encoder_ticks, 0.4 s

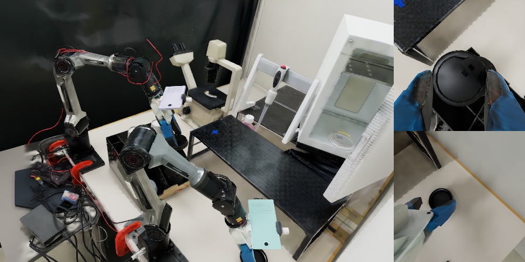R joints -50 71 -33 8 25 129, 211 -506 47, 39 -39 -83, -73 -68 -2, 98. L joints -53 87 -84 0 58 132, 248 -47 187, 34 -39 -86, -74 -67 2, 76. Camera -299 -654 847, 59 54 -60, 74 -67 12
1477,2860,1677,2137,2333,3512,98,1445,3037,1093,2046,2710,3545,76

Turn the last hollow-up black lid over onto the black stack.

1479,2863,1676,2125,2325,3523,98,1445,3037,1093,2046,2710,3545,71
